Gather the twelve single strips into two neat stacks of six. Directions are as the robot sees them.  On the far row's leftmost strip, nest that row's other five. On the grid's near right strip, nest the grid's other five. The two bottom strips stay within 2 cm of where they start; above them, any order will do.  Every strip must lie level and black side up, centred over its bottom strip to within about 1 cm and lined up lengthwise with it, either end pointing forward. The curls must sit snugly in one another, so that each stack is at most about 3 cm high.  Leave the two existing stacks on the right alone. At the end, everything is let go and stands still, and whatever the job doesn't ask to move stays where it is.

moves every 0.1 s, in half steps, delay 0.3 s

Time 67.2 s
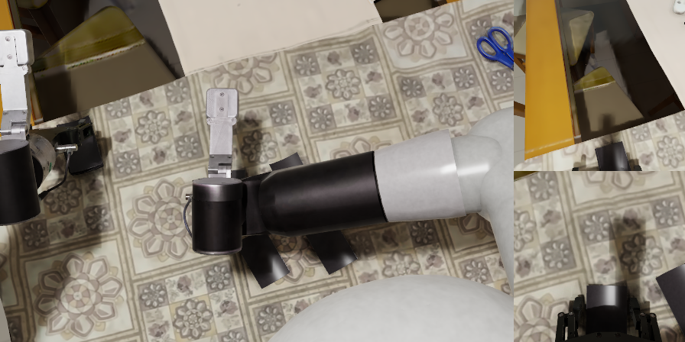C572 R488769331501591542600500499059e563684309 L426748344494582557599500510069e399672238

R500500500500500500488e505516495
R507486493500496500488e520508500
R518474489498494502488
R536468485500484500490
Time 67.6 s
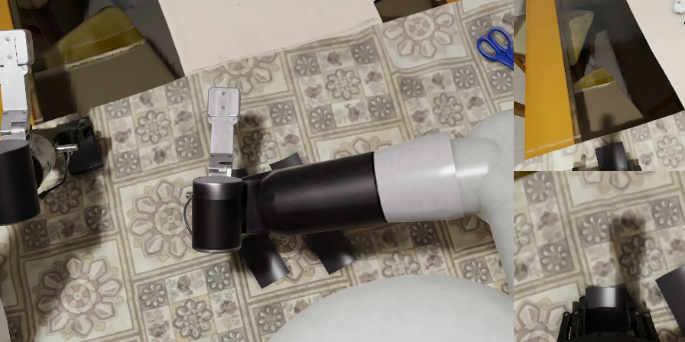C572 R489770332501590543600499498048e564685308 L426748344494582557599500510069e399672238

R553468478502478500490
R558474477502478500490
R558480477502478500490
R560484473502476500490
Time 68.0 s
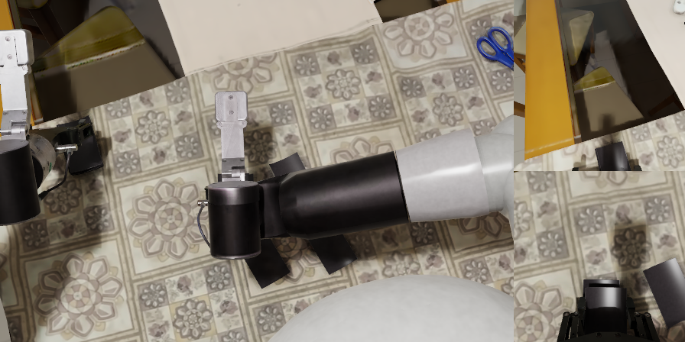C572 R494766327497591541600500507048e571684309 L426748344494582557599500510069e399672238

R565486470502476500490e573460500
R542490486502486500490e542464502
R541492490502486498490
R545494480502480500490
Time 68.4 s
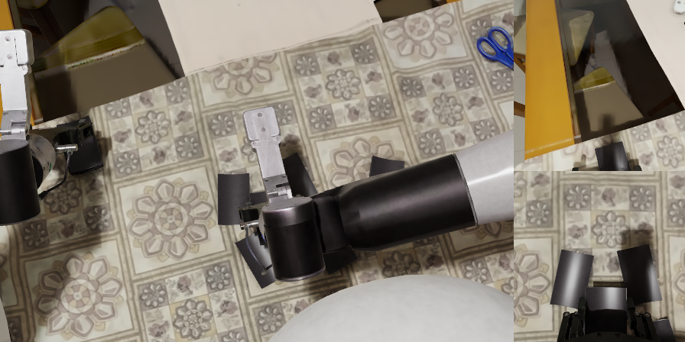C572 R505763320490591540597500524048e586679310 L426748344494582557599500510069e399672238

R551496481502480500490
R542496486502484500490
R524496494502492498490e519478496
R517500497502494498490e511480498
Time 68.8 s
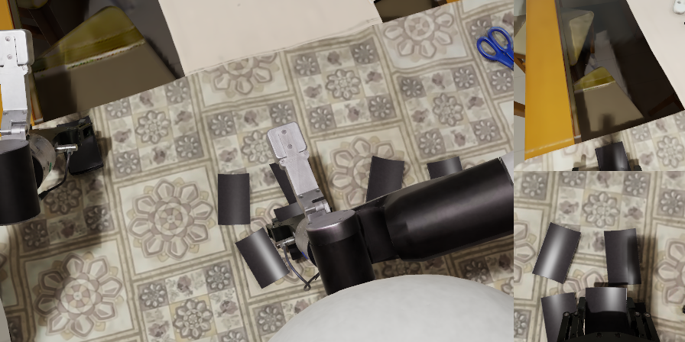C572 R514762316485591538593500537048e596674309 L426748344494582557599500510069e399672238

R515500497502490500490
R519502498502492500490
R515502499502494500490
R511500498502494500490
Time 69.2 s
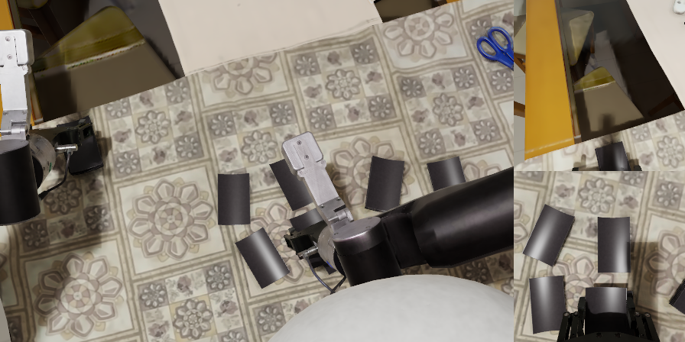C572 R520763313482591537590500543048e602670308 L426748344494582557599500510069e399672238

R512500500502494500490e509484498
R512500500502494500490e508482500
R512498502504494501490
R506498501
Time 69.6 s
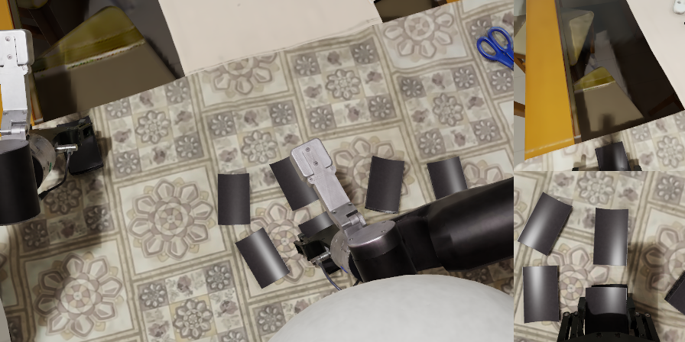C572 R523764312480591536588500547048e605669307 L426748344494582557599500510069e399672238

hold
R499496504
R499496504
R497496504
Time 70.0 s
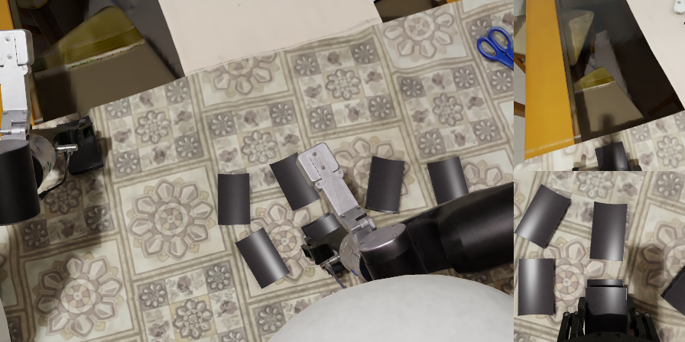C572 R525764311479591536587500549048e607667306 L426748344494582557599500510069e399672238

R497498504
hold
hold
hold
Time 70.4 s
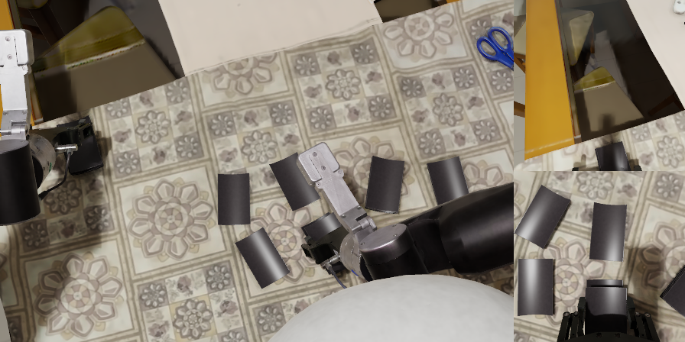C572 R525764311479591537587500550048e607667306 L426748344494582557599500510069e399672238

R499506504
R497512507
R497512504498500500514
R498508500498500500512
R500502498500500500509
R498498498
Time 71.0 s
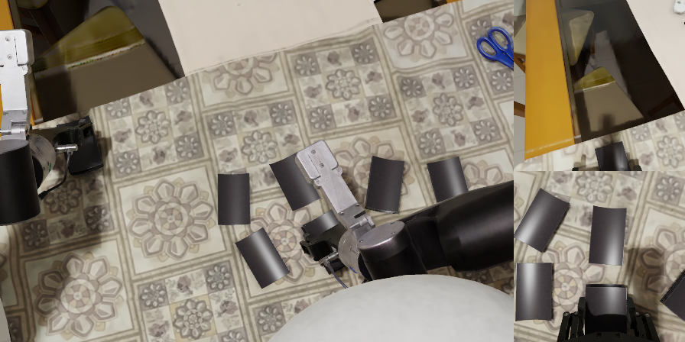C572 R524765312479591537587500550050e606668306 L426748344494582557599500510069e399672238

R487486502500504500500e482488509
R476476506500508500500e471486515
R454474515502516500500
R437478520500524500500
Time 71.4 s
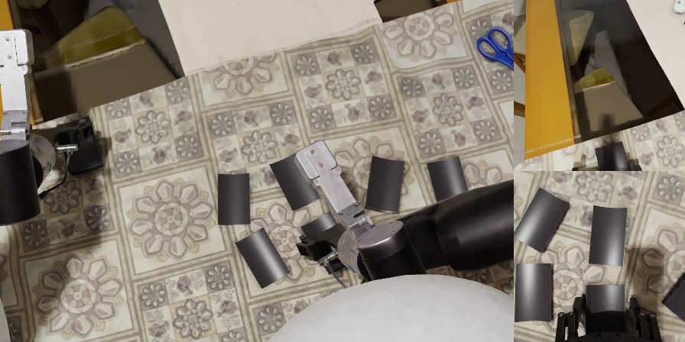C572 R524765312479591537587500549059e605668307 L426748344494582557599500510069e399672238

R445486512500518500500
R442490513500518500500
R438494516500524500500
R442494513502518502500
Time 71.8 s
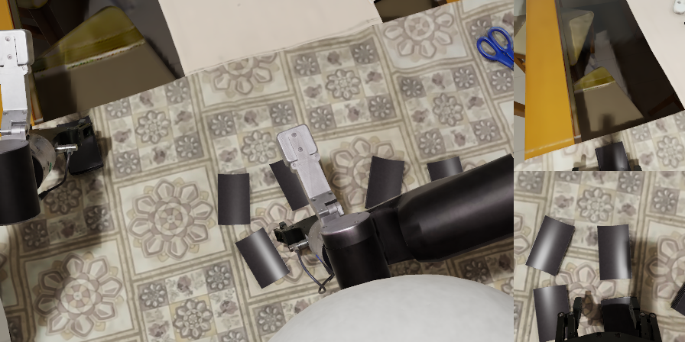C572 R516761316485591539593499537059e595668310 L426748344494582557599500510069e399672238

R447500508500516502500
R453502513498520500500
R453500511500516500500
R462500509500512500500
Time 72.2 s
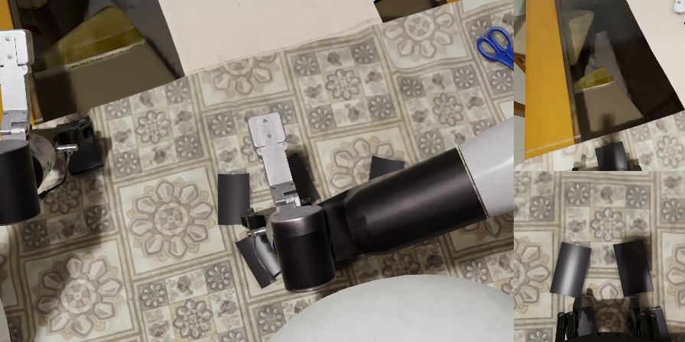C572 R505759319491590542597499522059e582671312 L426748344494582557599500510069e399672238

R480502500500506500500e482520497
R484504501500506502500e489520496
R483508503498508502500
R483504505498508500500
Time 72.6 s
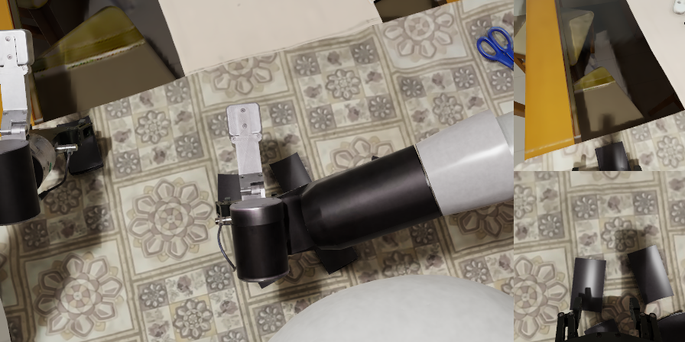C572 R497759322496590543599499512059e573674312 L426748344494582557599500510069e399672238

R485504503
R485504501500504500500
R485504501500506500500
R485504501
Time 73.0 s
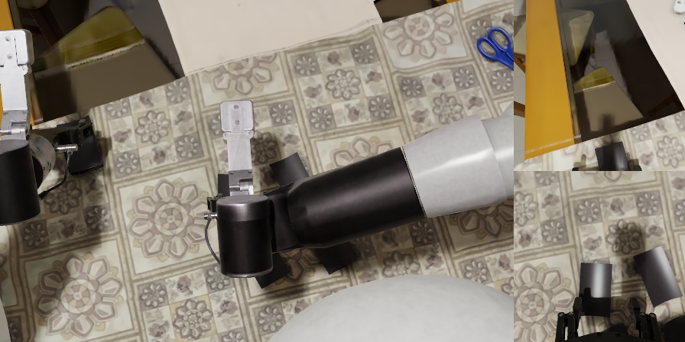C572 R494760323498591542600499507059e570676312 L426748344494582557599500510069e399672238

R489504502500504500500
R496502499
hold
hold
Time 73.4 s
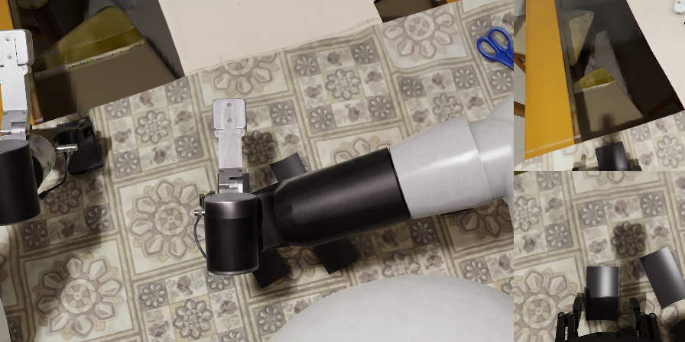C572 R491761324499591542600500504059e567677311 L426748344494582557599500510069e399672238

hold
R499516506
R497530514
R499538518
R499538518e504536491
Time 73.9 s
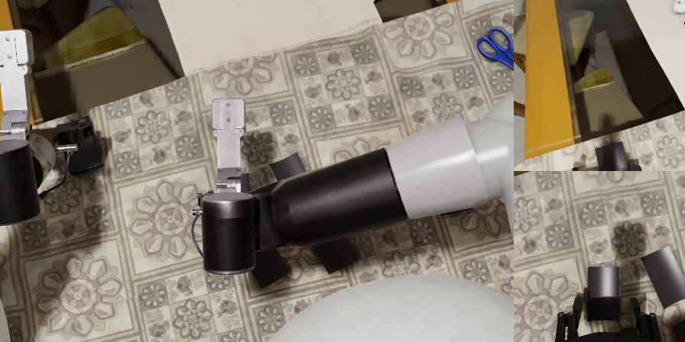C572 R491761324499591542600500503059e566677311 L426748344494582557599500510069e399672238

R500528512e508536491
R504522503
R504510503500500500476
R502504502500498500476
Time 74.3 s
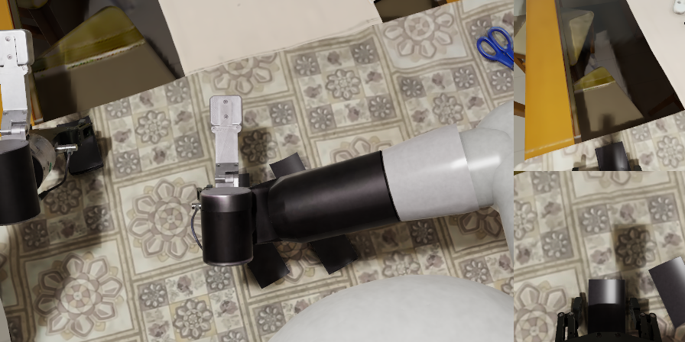C572 R490768328499590543600500503059e565681310 L426748344494582557599500510069e399672238

R502502502500500500484
R502502500500500500489e507512497
R511488496500498500489e518506500
R518476491498496500489
